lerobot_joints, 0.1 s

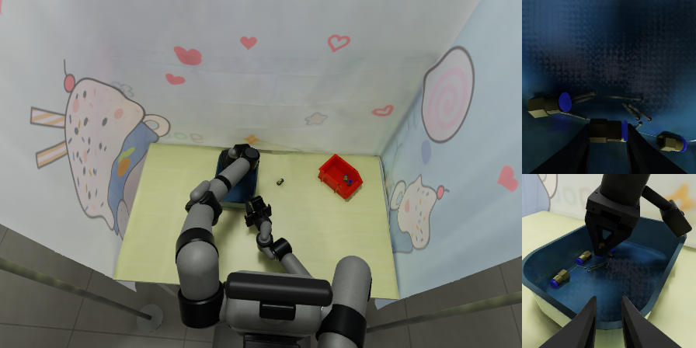R joints 21 18 -41 -116 -7 11 7, 412 104 76, 82 54 -18, 55 -84 0, 20. L joints -45 7 -48 -50 -51 54 -83, 540 203 36, -10 30 -95, -92 -40 -3, 28. Camera -100 34 1182, 49 2 -87, 8 -100 2
{"right_j1.pos": 21.0, "right_j2.pos": 17.8, "right_j3.pos": -41.1, "right_j4.pos": -116.3, "right_j5.pos": -7.2, "right_j6.pos": 10.5, "right_j7.pos": 6.8, "right_grip.pos": 22, "left_j1.pos": -45.1, "left_j2.pos": 6.5, "left_j3.pos": -48.0, "left_j4.pos": -50.5, "left_j5.pos": -50.6, "left_j6.pos": 54.1, "left_j7.pos": -82.7, "left_grip.pos": 31}

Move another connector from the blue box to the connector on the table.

{"right_j1.pos": 21.1, "right_j2.pos": 18.1, "right_j3.pos": -41.3, "right_j4.pos": -116.3, "right_j5.pos": -7.0, "right_j6.pos": 12.0, "right_j7.pos": 6.8, "right_grip.pos": 23, "left_j1.pos": -47.7, "left_j2.pos": 9.8, "left_j3.pos": -50.7, "left_j4.pos": -56.5, "left_j5.pos": -47.6, "left_j6.pos": 56.9, "left_j7.pos": -86.1, "left_grip.pos": 0}
